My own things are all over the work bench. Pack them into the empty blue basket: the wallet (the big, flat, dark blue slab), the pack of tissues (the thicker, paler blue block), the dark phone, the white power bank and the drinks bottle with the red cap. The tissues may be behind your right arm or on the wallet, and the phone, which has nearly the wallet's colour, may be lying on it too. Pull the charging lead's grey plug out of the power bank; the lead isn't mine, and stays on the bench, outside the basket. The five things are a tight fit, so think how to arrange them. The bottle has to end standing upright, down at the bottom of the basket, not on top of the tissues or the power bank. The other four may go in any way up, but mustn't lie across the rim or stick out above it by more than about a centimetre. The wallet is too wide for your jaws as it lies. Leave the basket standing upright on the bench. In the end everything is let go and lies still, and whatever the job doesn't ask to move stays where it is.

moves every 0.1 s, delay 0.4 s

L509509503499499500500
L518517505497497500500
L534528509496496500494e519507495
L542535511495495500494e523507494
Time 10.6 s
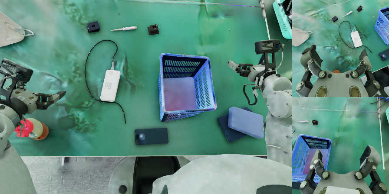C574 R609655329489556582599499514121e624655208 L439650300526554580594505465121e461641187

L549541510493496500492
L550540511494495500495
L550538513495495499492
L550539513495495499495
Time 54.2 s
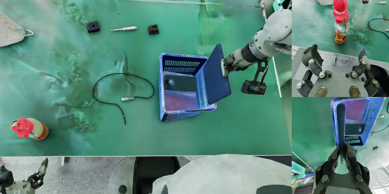C574 R590654314478597494402478497008e656571268 L419678239479543588597501522115e421575202

hold
hold
hold
R500511500502500499493
R499521499504500498493
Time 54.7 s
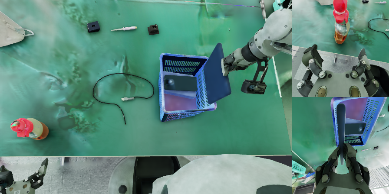C574 R590654315479598494402479498008e656571269 L419678239479543588597501522115e421575202

R498528493503499499493
R499529490502499499493
R499529490
R498528490
R495528493e493507506
R492527495e489506508
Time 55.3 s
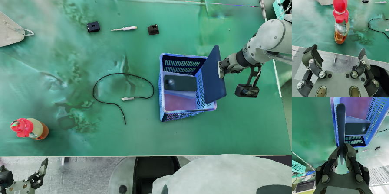C574 R590662315481598499402481496008e656574269 L419678239479543588597501522115e421575202

R493526498
R492526498
R493523497
R494519497
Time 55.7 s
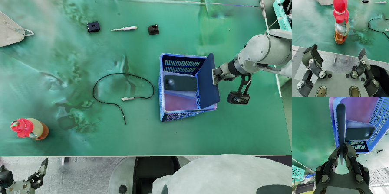C574 R588673312481598500402481496008e655579271 L419678239479543588597501522115e421575202

R495514499
R495512499
R496507499
R497503499e496498502
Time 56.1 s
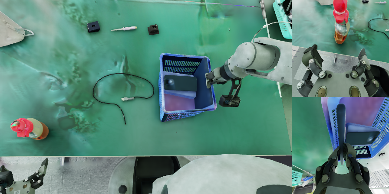C574 R586681312481598500402481496008e651583273 L419678239479543588597501522115e421575202

R498502499e497496502
R499501498
R500501498
R500501498
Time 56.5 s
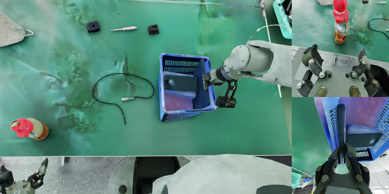C574 R585685312481598500402481496008e650585274 L419678239479543588597501522115e421575202

R500501498
R500501498
R500501498
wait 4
R499501499499500500514 L501503511
R497500499499500500505 L501506522
R496500499499500500513 L501507535500500500500
R496498502501501500509 L500508541
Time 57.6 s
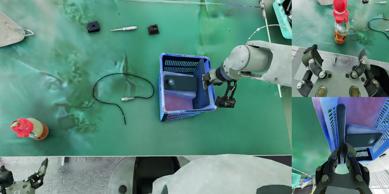C574 R584686312481598500402481496008e649584275 L419678239479543588597501522115e421575202

R497483503501501500512 L497503541501500500493
R496469503501500500507 L496501537501500500493
R506461507499504500512e505472495 L493499534501500500490
R515461507496507500509e508471492 L492499534501500500494
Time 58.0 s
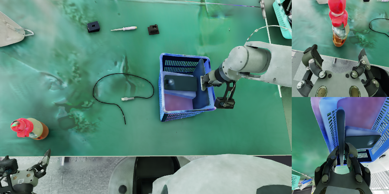C574 R583686311481598498402481496020e648584275 L419681248480545587597501522115e421575202

R541471508491515497515 L493499529501500500494
R560480508485523496511 L495499525
R569486510484526496516 L497499514500500500460
R568486510484526496511 L499499505500500500460
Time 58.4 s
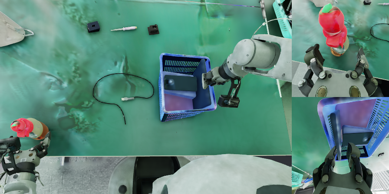C574 R584676310481598495402481500034e650578274 L417683263480545587598501522106e421576203

R553489508488520496510e502489496 L499500500500500500460
R539492509493515497505e497489500 L500499500500500500460
R519494507497507498500 L500499500500500500460
R507496507 L500499499500500500460
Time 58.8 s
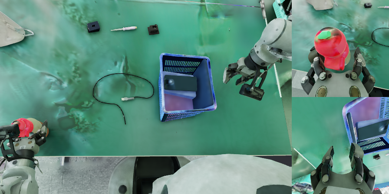C574 R606668310482596477406490532052e655572270 L416683271480544587598501522080e421577203

R500497504 L500499499
R500497504 L499500500
R500497504 L499500500
R500498503
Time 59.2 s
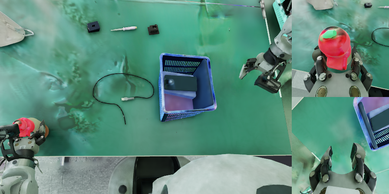C574 R619666311481593470413498549059e656570269 L416683271480545587598500522071e421577203

R500499502
hold
hold
hold
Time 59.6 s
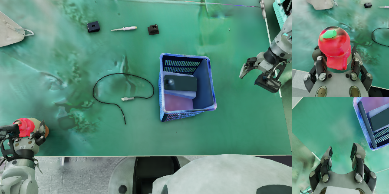C574 R619666312481594471413498549059e655570269 L416683271480545587598500522071e421576203

hold
L503489502
L506478503500501500490
L523475517501507501490
L541480529501513501490
L554480536502515499490
L555479536502515500490
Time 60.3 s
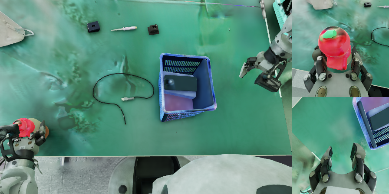C574 R619665312481594471413497549059e655569269 L417680271481545587598500521071e421575202

L557477533502516500490
L558476530502516500490
L559475526501516500490
L561474523501516499490
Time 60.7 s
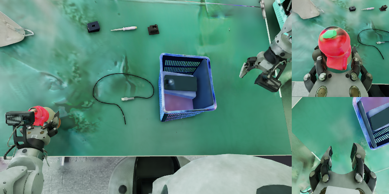C574 R619665312481594471413497549059e655569269 L434673281497545589600501503071e422571198

L563472522502516499490e499501510
L564473521502517499490e498504513
L565474518501517499490
L564474518501516499490
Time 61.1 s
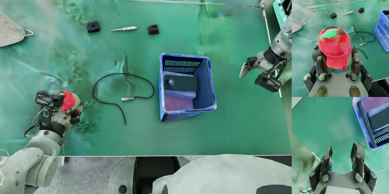C574 R619665312481594471413497549059e655569269 L457665292517546587598501480071e421571199

L565474518502515499490
L566475515502514499490
L567480510502511499490
L568483507502509499490
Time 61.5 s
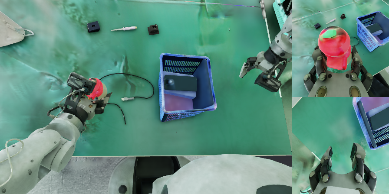C574 R619665312481594471413497549059e655569269 L482656299537546581591501458071e421574204

L570490500501507499490
L571492496501504499490
L573495491501503499490e524554543
L574496489501503498490e533558542
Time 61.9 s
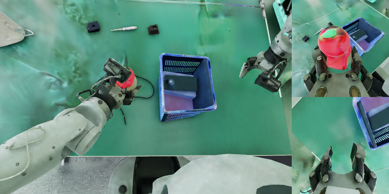C574 R619665312481594471413497549059e655569269 L508649304550545574583501444071e421584215

L571498489500501497490
L569499490
L554498492
L539497494e532528514
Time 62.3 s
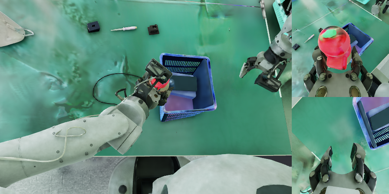C574 R619665312481594471413497549059e655569269 L531648304552545573580503441071e426599231

L518498498e516519501
L508497498
L501497501
L502496501
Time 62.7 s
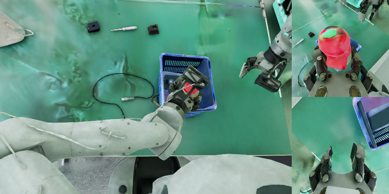C574 R619665312481594471413497549059e655569269 L558649300553545572580502440070e444617248

L501497501
L501497500
L501498500
L501498500
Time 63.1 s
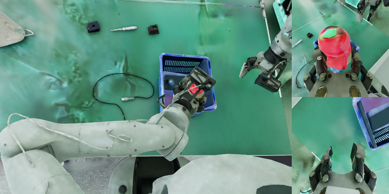C574 R619665312481594471413497549059e655569269 L561649299553544572580501440070e447621248

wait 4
L500510500499500499490
L500520500498500498490
L499530499497500499490
L498531499e502517480
L499531498e503518479
L499530497
L499528498
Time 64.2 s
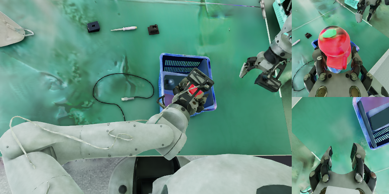C574 R619665312481594471413497549059e655569269 L562652300555543572580499440070e447623245

L499529497
L500529497
L500529497e505512485
L500526498e505512485
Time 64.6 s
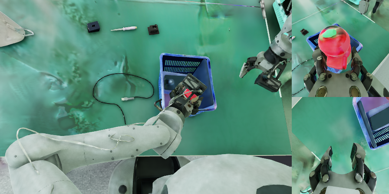C574 R619665312481594471413497549059e655569269 L561663300555544572580499440070e449629239

L499523498
L500517499
L500514499
L500508498
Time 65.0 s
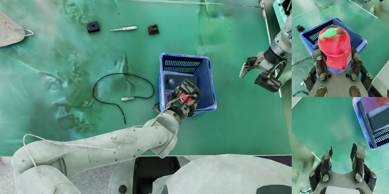C574 R619665312481594471413497549059e655569269 L561674299555544571580499439070e450632235

L500504498
L501502498
L500502498
L500502498
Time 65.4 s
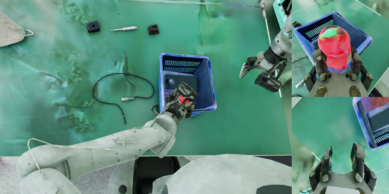C574 R619665312481594471413497549059e655569269 L561680299554544572580499440070e452634233

L500502499
hold
hold
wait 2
L500500500500500500514
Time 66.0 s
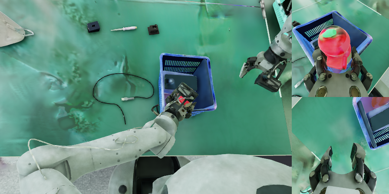C574 R619665312481594471413497549059e655569269 L561680299555544571580499440070e452634233

hold
hold
L499501499499500500493
L500501499499500500490
L499502500500500500493
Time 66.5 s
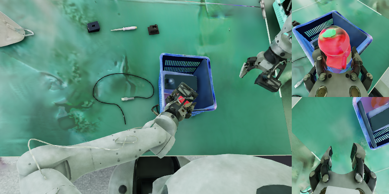C574 R619665312481594471413497549059e655569269 L561680299555544571580499440076e452634233

L499502500
L499502499
hold
hold
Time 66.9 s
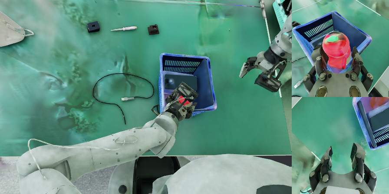C574 R619665312481594471413497549059e655569269 L561680299555544571580498440075e452634233

L500500500500500500514
L500500500500500500514
L500500500500500500509
hold
